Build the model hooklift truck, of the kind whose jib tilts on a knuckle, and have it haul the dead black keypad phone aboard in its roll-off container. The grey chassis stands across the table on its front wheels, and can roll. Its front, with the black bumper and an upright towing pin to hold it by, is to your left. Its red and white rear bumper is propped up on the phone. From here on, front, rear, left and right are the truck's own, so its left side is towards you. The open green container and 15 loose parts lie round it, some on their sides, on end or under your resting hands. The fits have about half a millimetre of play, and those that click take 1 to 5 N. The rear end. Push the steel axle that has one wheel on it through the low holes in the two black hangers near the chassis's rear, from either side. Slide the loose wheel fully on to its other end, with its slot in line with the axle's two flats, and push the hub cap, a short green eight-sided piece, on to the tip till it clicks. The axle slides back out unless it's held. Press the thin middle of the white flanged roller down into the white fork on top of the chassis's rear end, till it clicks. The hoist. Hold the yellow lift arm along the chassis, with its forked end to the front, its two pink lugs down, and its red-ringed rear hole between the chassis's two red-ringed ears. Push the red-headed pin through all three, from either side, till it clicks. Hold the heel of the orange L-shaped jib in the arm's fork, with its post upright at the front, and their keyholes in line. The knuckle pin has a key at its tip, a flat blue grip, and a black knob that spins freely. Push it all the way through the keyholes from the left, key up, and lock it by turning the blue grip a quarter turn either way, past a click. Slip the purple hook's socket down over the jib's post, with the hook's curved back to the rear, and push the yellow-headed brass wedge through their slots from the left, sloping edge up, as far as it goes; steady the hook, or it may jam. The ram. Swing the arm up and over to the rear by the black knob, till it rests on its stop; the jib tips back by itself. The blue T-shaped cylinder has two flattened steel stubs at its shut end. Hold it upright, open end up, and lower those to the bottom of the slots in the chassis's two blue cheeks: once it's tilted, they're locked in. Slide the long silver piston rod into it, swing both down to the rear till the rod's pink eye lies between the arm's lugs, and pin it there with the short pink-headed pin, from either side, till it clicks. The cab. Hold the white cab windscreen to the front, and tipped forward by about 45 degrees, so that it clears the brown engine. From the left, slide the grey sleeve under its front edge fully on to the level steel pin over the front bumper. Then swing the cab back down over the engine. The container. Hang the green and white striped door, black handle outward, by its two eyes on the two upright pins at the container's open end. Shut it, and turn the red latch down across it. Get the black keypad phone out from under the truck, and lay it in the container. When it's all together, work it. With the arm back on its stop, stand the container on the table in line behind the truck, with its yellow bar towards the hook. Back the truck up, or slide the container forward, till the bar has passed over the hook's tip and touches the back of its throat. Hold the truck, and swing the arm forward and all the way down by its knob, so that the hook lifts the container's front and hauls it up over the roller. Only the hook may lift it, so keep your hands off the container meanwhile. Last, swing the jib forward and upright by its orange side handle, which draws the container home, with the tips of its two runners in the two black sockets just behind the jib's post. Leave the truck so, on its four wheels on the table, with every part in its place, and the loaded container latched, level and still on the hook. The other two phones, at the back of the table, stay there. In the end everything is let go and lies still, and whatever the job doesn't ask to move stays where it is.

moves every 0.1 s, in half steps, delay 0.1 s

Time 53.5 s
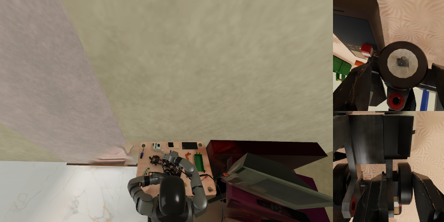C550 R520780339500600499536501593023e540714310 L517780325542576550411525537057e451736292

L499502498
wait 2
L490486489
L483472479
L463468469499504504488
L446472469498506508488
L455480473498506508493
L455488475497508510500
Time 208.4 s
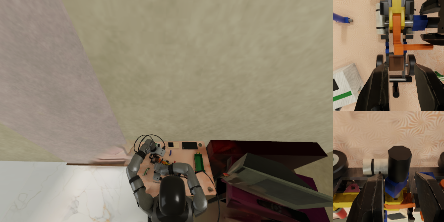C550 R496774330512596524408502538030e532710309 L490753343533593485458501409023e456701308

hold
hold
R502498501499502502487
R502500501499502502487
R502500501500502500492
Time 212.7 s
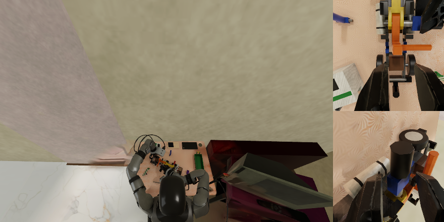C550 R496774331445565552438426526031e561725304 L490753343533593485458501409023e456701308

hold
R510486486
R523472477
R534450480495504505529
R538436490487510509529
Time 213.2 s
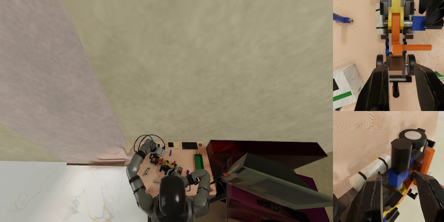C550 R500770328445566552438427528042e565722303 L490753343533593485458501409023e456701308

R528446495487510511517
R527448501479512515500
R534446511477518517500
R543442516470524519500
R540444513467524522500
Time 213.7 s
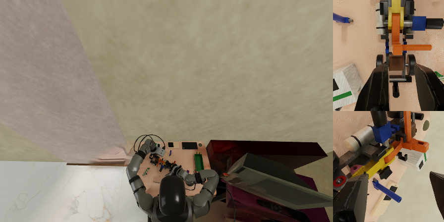C550 R510756332446568550453427549059e577714299 L490753343533593485458501409023e456701308

R543448516467524522500
R543450516469526523500
R543454518469526523500 Le506488502
R546458523469528523500 Le506488502
R547464525470530521500
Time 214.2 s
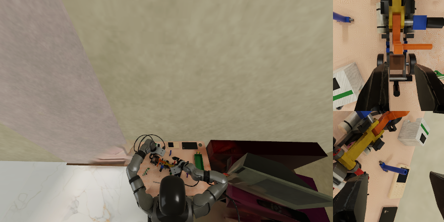C550 R521747336446571546475435572059e585709292 L490752343533593486458501409023e456700308

R549468526470530521500
R551474524470530521500 L519490493511510499521
R553478525470532521500 L537480485521522499521
R551482526471532521500 L548482476527530501511
R553486527471534521500 L548492476528532503500
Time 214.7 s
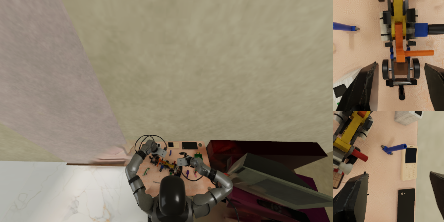C550 R532743341447573542501451587059e588706288 L496749341534594492448512416044e456696307

R555492527472534519500 L546498475529530506500
R553496527472532519500 L548500476531532506500
R553506527473532517500 L548504476531532508500
R553514527473532516500 L547506478531532508500
R533508517484522512500 L549508478531532508500
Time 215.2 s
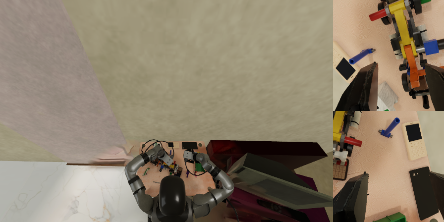C550 R543745346448576539523469592059e588705287 L507749336531595504431526433044e457693307

R516502509492512508500 L547510480530530510500
R505496503497504505500 L547514480532530511500
R503492505 L546516481532530513500
R501490504 L546518481532530513500
R499490502 L546518483532530513500e547508517
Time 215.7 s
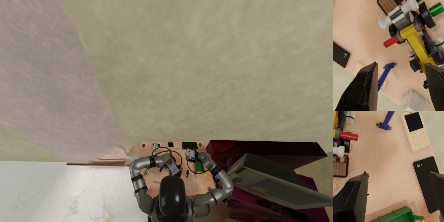C550 R545747347448576538528473592059e588706287 L519752330527595518415532459044e465691309

R499492502 L543522485531530515500e552512516
R501494502 L547522486531530515500
R503496503 L550522484531530515500
L545526487531528517500
L544530489531526517500
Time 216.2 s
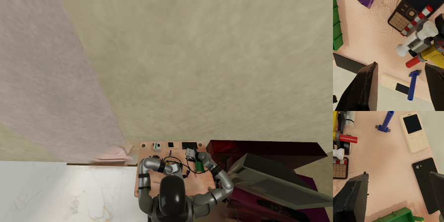C550 R545746347447575539529473592059e588706287 L531759323523592532404527490044e482694311

L544532491530526519500
L541536494532526519500
L540536496532526521500
L523524506523514514500
L518520509520512512500
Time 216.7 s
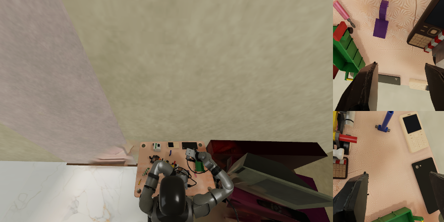C550 R545746347447575539529473592059e588706287 L541766318519588543402516512044e497698308

L519522507519512513500
L523528500519516515500
L511520507514510510500
L506518510512506508500
L504518507511506507500
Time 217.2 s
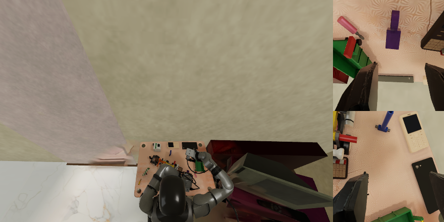C550 R545746347447575539529473592059e588706287 L545770317517585550402507520044e505701304

L505518505510506509500
L502514509509506506500
L502514507509506506500
L502516507509506506500
L504516507508506508500
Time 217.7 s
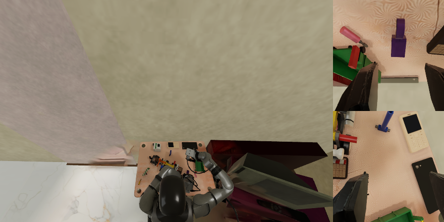C550 R545746347447575539529473592059e588706287 L548774316516584552403503525044e508704302

L499510510507504506500
L495504511505504503500
L493502511505502503500
L494504509
L494504509
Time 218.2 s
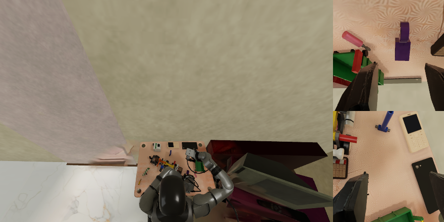C550 R545746347447575539529473592059e588706287 L548774316515583553403501526044e510705301

L494502509
L496502507
L497502503
hold
hold
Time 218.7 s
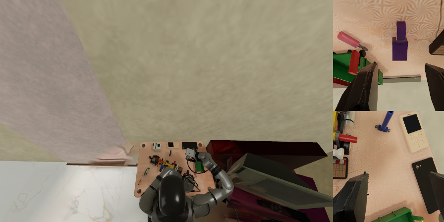C550 R545746347447575539529473592059e588706287 L548775317515583554404500526044e509704302

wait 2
L482480512498502499500
L464460526496502501500
L453448527493504502500
L449454511489506501500
L443460505489506501500
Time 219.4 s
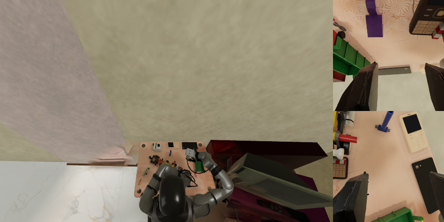C550 R545746347447575539529473592059e588706287 L539767325513583554403499525044e502697306

L439462504489506501500
L466476497493506502500
R500506494506496491486 L460480495493506502500
R501512488512490485486 L448478500493504502500
R500518484515486481492 L430470506493504502500
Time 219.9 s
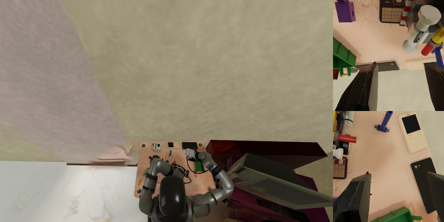C550 R544746347448576540527470591047e589705287 L527760327513586549403500526044e489687308

R501524482516484479500 L428476499491506504500
R501522482516484478500 L423480494490506506500
R501520482514484477500 L426484490490506506500
R501522482514482477500 L425492486490506506500e424484482
R503524480514482477500 L424496484490506506500e421492479
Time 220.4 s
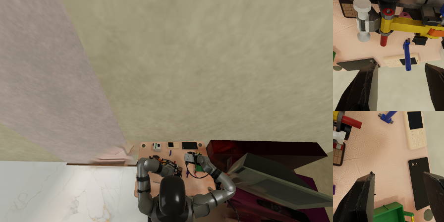C550 R545749343456578544509455589046e590705284 L508754328512589543404500526044e471679305

R503524480514484477500 L428498485491506504500
R501524480514484477500 L427502478490508506500
R501526480513482475500 L426506476490506506500
R505526481513484476500 L427510472490506506500e424518465
R505524481513484476500 L428516468490506506500e419530462
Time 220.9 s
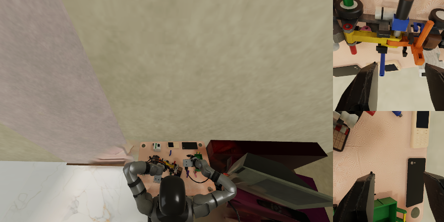C550 R545753340462580547491446584046e591704283 L493753326512592538404501527044e456679298

R506524479513484476500 L428518466490508506500
R504526478511484474500 L433516465492510506500
R504520485507490481500 L456516472493508504500
R504520485507488483500 L457520468491506504500e457536461
R500518484507486481500 L450524464491506504500e451546450
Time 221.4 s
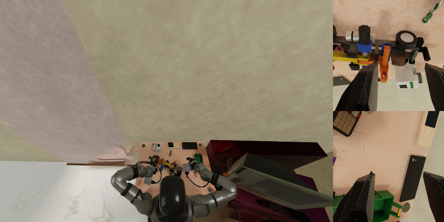C550 R546756336470581550474442577046e591704282 L478758319510594532404501527044e441686287

R501522480511482476500 L438524462493506504500
R502518484507488483500 L462512479498510506500
R498518483507488483500 L462520473495508503500
R499520481505486481500 L454528463493506502500
R499522479509484475500 L442536455491504502500
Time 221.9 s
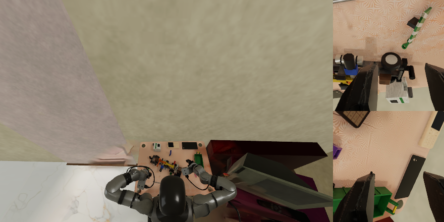C550 R546759333477582553458443571046e591705283 L466762313510595530404501529044e434694276

R500516485507488483500 L463526467493506504500
R498518483507486483500 L463528467493506504500
R499520479506484479500 L461534460493506502500
R498522477507482475500 L452540454493504502500
R497524474508480471500 L457542451493506504500e502494469
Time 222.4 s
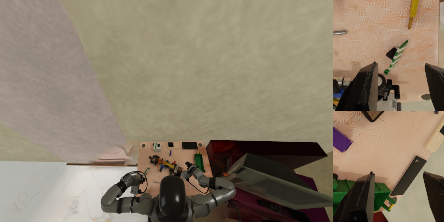C550 R547762331483582555445446563046e590708284 L457769306509596527404501529044e432699266

R498526470509476467500 L462546450493506502500e502480484
R498528468510474463500e493532504 L484520490504508499500
R499528467508474463500e493536502 L503494528515506498500
R498528468508474463500 L507494512505504497500
R502526469508472463500 L508498502
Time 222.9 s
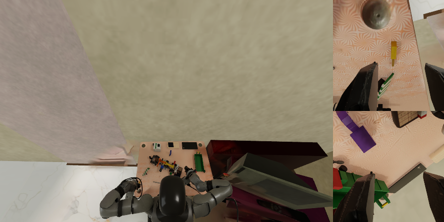C550 R547768326497581559420462547046e588714286 L451775300507597523405499531044e432698262

R501530465506472462500 L508498500
R500530463502472461500 L506498500
R495522472500482475500 L506500500
R499520473500484477500 L505500497
R497520472499484479500 L505500497
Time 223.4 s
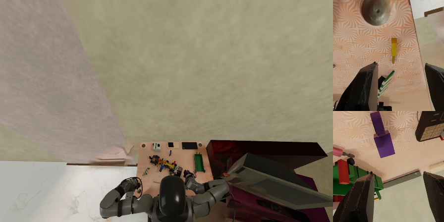C550 R547772322507578562408481534046e585718288 L451775301507597524405500532044e432698262

R496522470498482477500 L503500497
R496516476498488485500
R496516476497488487500
R497518474495488486500 Le500492506
R495520472494486484500 Le500492506
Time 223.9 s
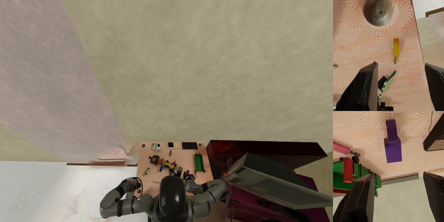C550 R548774319512576563404493527046e584721289 L451775299508597522405500532044e432697262

R498520470495486482500 L502496507
R497516474495488488500 L503494513
R495512480495492495500
R495510482496496499500 L499502496
R495510482
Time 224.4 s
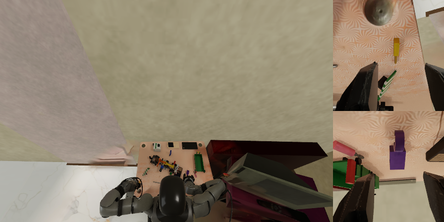C550 R548776318516575564403500523046e582722289 L451775300508597523405500532044e432697263

R493508481496496501500
R494508484496496501500
R493506486
R494504490
R497502495
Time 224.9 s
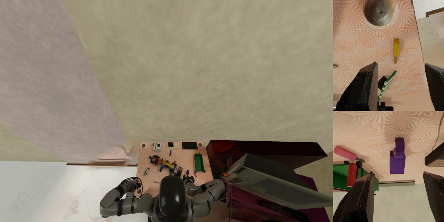C550 R547777316514576563402501522046e582723289 L451774300508597523405500532044e432697263

hold
hold
hold
R501514511498500501488 L503518505500500500478
R503524519498500501488 L506532508500500500478
R508530525498502499493 L504540507499498502488
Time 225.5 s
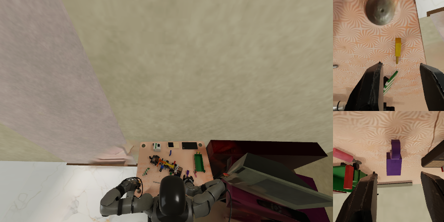C550 R547779317513577562402500521036e582723289 L453777301510597523406501534024e432697266

R508524525 L499534504
R507518521 L497524503
R507514519 L495518503
R506512516 L495516503
R506512516498504499500 L495518503
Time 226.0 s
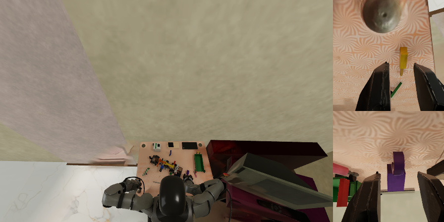C550 R548783321513578562402500521035e581724290 L454783303509597523406501533022e432699274

R506512516 L496518501
R508512517 L495518503
R507510514 L496512501
R505504512 L494506500
R504502509 L493502496
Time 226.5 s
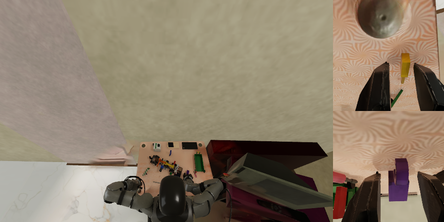C550 R548785322513578561402500522035e580724291 L454785304509597524405500533022e433700277

R503500505 L495502497
R502498507 L495502497
R502498507 L495502495
R502498507 L497502497
R503500505
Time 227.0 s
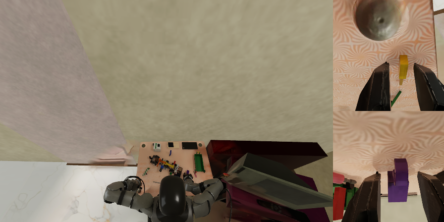C550 R548785323514578561403500523035e580724291 L453786303508597523405500532022e433700277

hold
hold
hold
hold
hold
R500500500501500498465 L500500500500500500478
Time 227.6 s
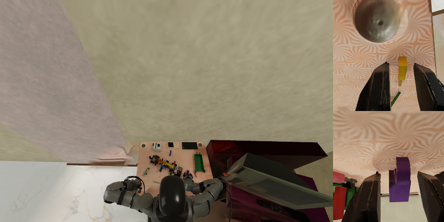C550 R548785323514578561403500523028e580724291 L453786303508597523405500532016e433700277

R500500500500500500465 L500500500500500500478
R500500500502500501480 L500500500502500501491
R502500501502500501483 L500500500500500500494
R502498499501500498483 L500500500500500500494
R502500499501500498483 L501500498500500500494
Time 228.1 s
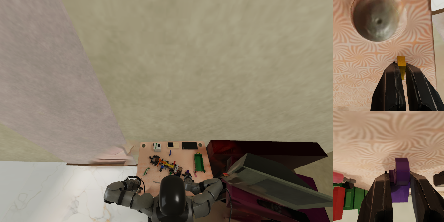C550 R548785323514578561403500523018e580724291 L453786303508597523405500532006e433700277

hold
hold
R496470493498500501490 L498474506500498500494
R490440489495502503490 L495448511499496502494
R474434481485506510490 L489450534500486506494
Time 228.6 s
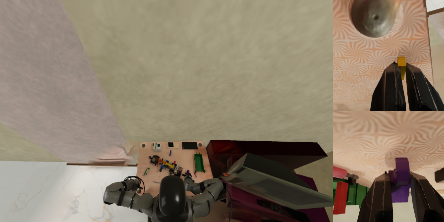C550 R548779323515578561403500524018e581722292 L451780306505597526404497529007e433699277

R460450473475510516490 L488468553499480510494
R466470474475510514490 L487482555499480510494
R468474479475510514490 L491476564502474509494
R465474482475512516490 L500468568503470505494
R468476487477510517490 L505468566503474503494
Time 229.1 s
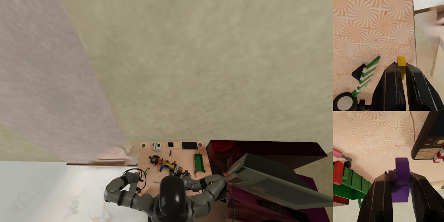C550 R541771319510588546405494531018e581716295 L451775317495597525401491514006e434697281

R470478488477510517490 L519462561501474498494
R469478492478512519490 L533456561500476494494
R471480492480510520490 L537456556499478489494
R471480494480510520490 L543454547498482485494e514498526
R469478498480510521490 L554450546498486483494e516498527
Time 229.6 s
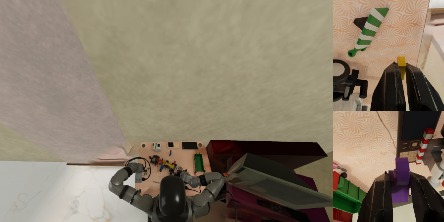C550 R535767317501595532409487540018e580713297 L458768327495598520400495500007e438695289

R469478498482510522490 L562446546499488481494
R471480500482512522490 L566440541499492479494
R470480502482514522490e498486506 L567438535498494477494
R472480505482512522490 L567440528496496476494
R472480505484512522490 L568440525497498474494
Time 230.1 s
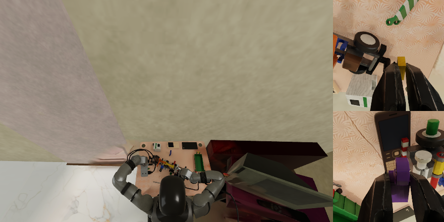C550 R530764317489597520415480549018e580712297 L469759332506599516400507496006e442694294

R472480505483514524490 L569436521497500472494
R472482505483514524490 L568436518497502474494
R469480506482514528490 L566434516497504474494
R466476510481516532490 L567432514497506472494
R463474513480518536490 L548448513502504478494
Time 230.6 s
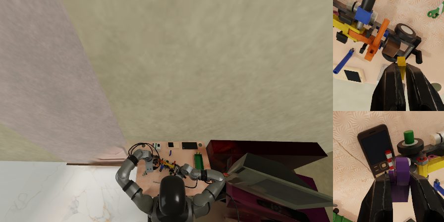C550 R524761318471595508426472561018e581712296 L482748334522597510403523497007e446691298

R461474514479520538490 L528466510504502486494
R461474514479520538490 L516476510504500493494
R460474516481520540490 L514478510506500493494
R462472519483522541490 L511480511506500493494e498504499
R461472521483522541490 L511480511506500493494
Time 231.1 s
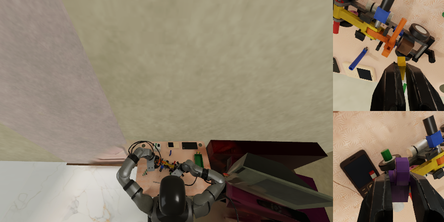C550 R517758320448585500445466577018e581716294 L484746335526596510403526498007e447691298

R461472521483522541490 L511486507
R463472523485522541490 L505490505
R465472524485522541490 L503496503
R464472526485522540490
R464472526485524540490
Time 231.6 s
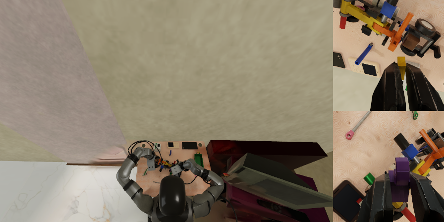C550 R512756323429570501466465587018e581721292 L485745336527596511404528498007e446691298

R466472526487524540490
R468472527487524542490
R469472529487524542490
R471472531487526540490
R471472531487526540490
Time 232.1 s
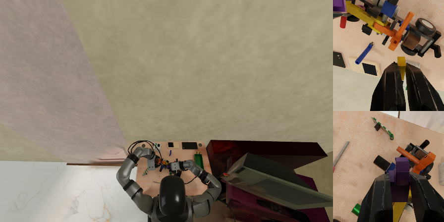C550 R505755328413548510495471596018e578729289 L485745336527596511404528498007e446691298

R473472532489526541490e477540486
R473474532489526541490e474542483
R476474535490528539490
R477476537490528539490
R478478535488528538490
